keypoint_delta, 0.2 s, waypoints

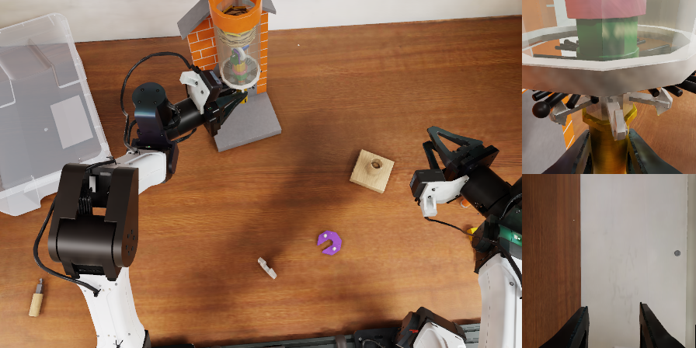R 290 652 318, -47 24 85, -4 -97 26, 31. L -41 733 465, 85 6 52, 52 -1 -86, 21. Camera 893, 0 93 37, 100 0 0

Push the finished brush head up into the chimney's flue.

R500500500500504499500496501 L501487501494500509506499490
